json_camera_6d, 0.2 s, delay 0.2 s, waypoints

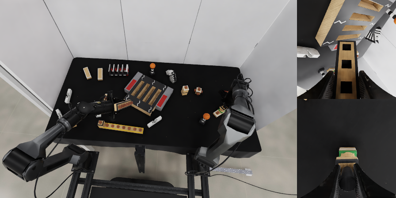R 442 37 954, 11 44 89, 52 74 -43, 16. L -130 27 842, 69 -11 72, -8 -99 -7, 31. Camera 922, 2 -50 -87
{"right": {"position": [0.442, 0.037, 0.954], "rotation": [0.845, -0.515, 0.144, 0.523, 0.738, -0.428], "gripper": 0.016}, "left": {"position": [-0.130, 0.027, 0.842], "rotation": [-0.724, 0.005, 0.690, -0.077, -0.994, -0.073], "gripper": 0.031}}

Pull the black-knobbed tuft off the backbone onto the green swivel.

{"right": {"position": [0.445, 0.039, 0.958], "rotation": [0.848, -0.512, 0.139, 0.517, 0.737, -0.435], "gripper": 0.000}, "left": {"position": [-0.130, 0.026, 0.843], "rotation": [-0.722, 0.004, 0.691, -0.080, -0.994, -0.078], "gripper": 0.000}}
